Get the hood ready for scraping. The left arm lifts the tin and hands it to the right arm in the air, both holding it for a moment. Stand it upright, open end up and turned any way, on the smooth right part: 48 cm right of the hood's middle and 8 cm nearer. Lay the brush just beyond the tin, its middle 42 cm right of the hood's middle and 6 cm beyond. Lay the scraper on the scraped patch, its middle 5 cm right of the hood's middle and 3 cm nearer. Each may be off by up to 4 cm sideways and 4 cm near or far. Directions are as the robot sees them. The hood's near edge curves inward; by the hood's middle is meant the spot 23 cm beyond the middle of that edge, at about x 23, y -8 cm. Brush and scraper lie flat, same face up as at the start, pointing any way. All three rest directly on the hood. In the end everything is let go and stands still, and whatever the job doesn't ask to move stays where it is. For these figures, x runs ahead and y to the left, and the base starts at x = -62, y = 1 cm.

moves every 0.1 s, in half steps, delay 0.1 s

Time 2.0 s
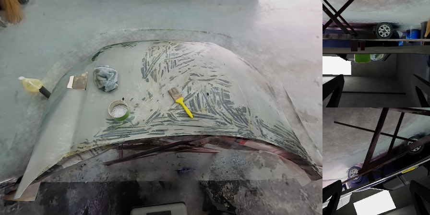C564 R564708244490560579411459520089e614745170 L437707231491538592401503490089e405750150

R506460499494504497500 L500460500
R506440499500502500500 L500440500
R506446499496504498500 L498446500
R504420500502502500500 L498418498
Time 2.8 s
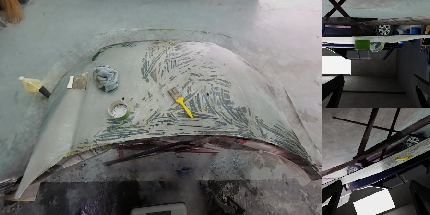C564 R564687244490560580411459520089e614726170 L437687231492539592401503490089e405730150

R506440499498502500500 L500438498
R506462497494504495500 L500462498
R504438498498502500500 L498438498
R504446498496504498500 L498444500
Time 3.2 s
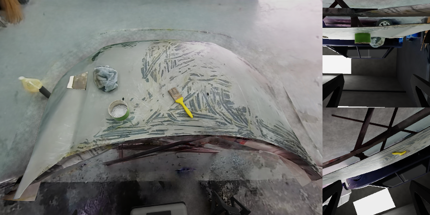C564 R564679243491561579411460520089e614716170 L437679231491539592401503490089e405720150

R506420501502502502500 L500414500
R504440498496504498500 L500440498
R506418501502502502500 L500416498
R506436499496504498500 L498438498
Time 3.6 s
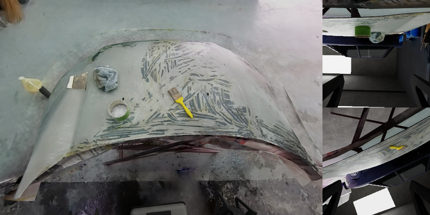C564 R564668244491560579411459520089e614705170 L437668231491539592401503490089e405709150

R504418500502502500500 L500416498
R506438499498502500500 L500438498
R506460497494504497500 L500460498
R506438499498502500500 L498436498
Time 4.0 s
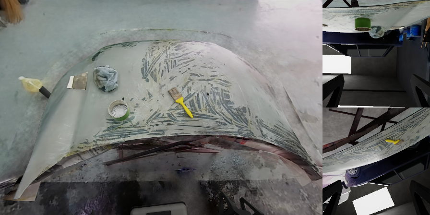C564 R564658244491560579411459520089e614695170 L437658231491538592401503490089e405699150

R504446498494504497500 L498442500
R504420500502502502500 L500416500
R504438498496504498500 L500440498
R504420500502500500500 L500416498
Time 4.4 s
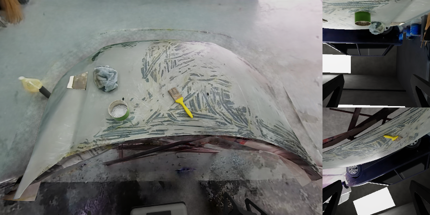C564 R564648244491560579411459520089e614686170 L437648231492539592401503490089e405690149

R506438497494504497500 L498438498
R504418500502502502500 L500416498
R504438498498502500500 L500438498
R506460497494504497500 L500460498
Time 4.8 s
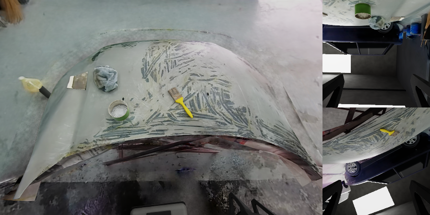C564 R564637244490559580411459520089e614675170 L437636231492539592401503490089e405679150

R506440499498502500500 L500438498
R506446499494504497500 L498442498
R506420501502502502500 L498416500
R504438496496502498500 L500438498
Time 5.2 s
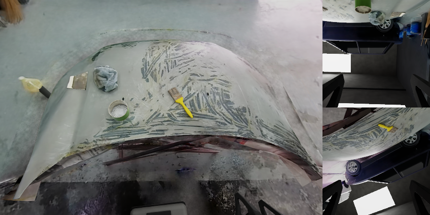C564 R564629244491560579411459521089e614666170 L437628231491539592401503489089e405670149

R502420500502500500500 L500416498
R504436498494504497500 L500438498
R504418500502502500500 L500414500
R506438499498502500500 L500438498
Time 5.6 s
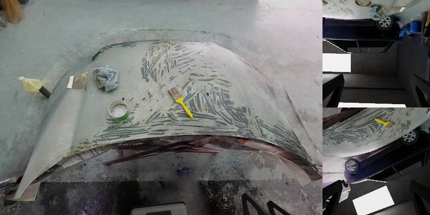C564 R564617244490560580411459520089e614655170 L437617231491539592401503490089e405660149

R506462497494504495500 L500460498
R506448497494504495500 L500450498
R504426500500502500500 L498422500
R504436498496504500500 L498434500
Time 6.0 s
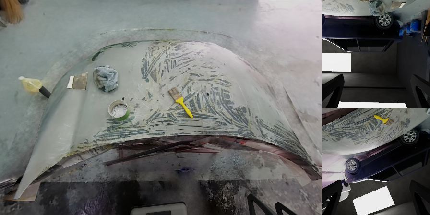C564 R564609244491560579411459520089e614646170 L437608231492539592401503490089e405652149

R504464496496504498500 L498464498
R506484497496504498500 L500484498
R506492499 L498490498e499494506
R506496501 L500494500e497500510
